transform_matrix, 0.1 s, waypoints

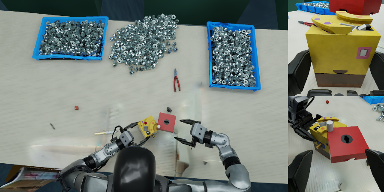R 237 -150 149, 27 90 -35, 96 -29 0, 68. L 238 -1 62, 58 -81 -8, -81 -59 0, 72. Camera 42 -8 1158, 31 1 -95, 7 -100 1
right matrix: 0.103 0.957 0.270 0.237 0.335 -0.289 0.897 -0.150 0.937 -0.002 -0.350 0.149; gripper: 0.068
left matrix: 0.045 -0.810 0.584 0.238 -0.065 -0.586 -0.808 -0.001 0.997 -0.002 -0.079 0.062; gripper: 0.072

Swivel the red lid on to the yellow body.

right matrix: 0.180 0.911 0.371 0.224 0.290 -0.410 0.865 -0.129 0.940 -0.048 -0.337 0.145; gripper: 0.040
left matrix: 0.043 -0.808 0.588 0.238 -0.065 -0.590 -0.805 -0.001 0.997 -0.004 -0.077 0.062; gripper: 0.032
